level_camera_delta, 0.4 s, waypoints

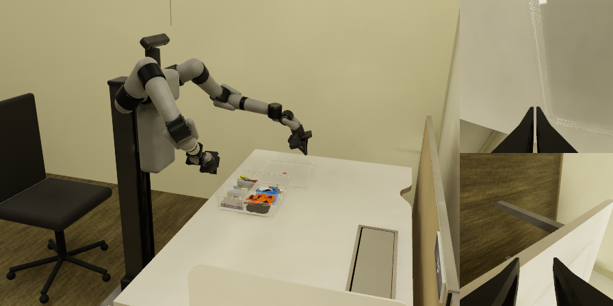R -66 799 1968, 30 69 66, 23 -72 65, 31. L 349 735 2019, 37 93 1, -86 34 38, 2. Camera 850, 0 34 94, 100 0 0

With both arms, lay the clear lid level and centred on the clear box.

R500500500500500500501 L527515486497493491501
